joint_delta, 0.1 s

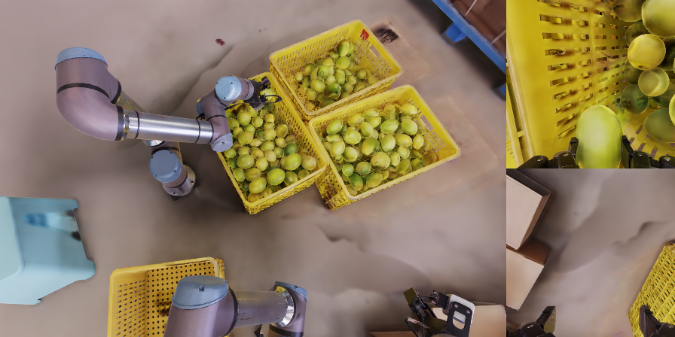R joints 45 -126 110 -93 -69 -40, 376 -440 429, 48 2 -87, 0 100 2, 88. L joints 70 -100 137 -163 -67 -96, 517 448 217, 65 18 -74, -76 16 -63, 46. Camera 89 -85 1158, 19 27 -95, 82 -57 0

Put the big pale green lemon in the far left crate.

R500500500500500500501 L485461487556509486459
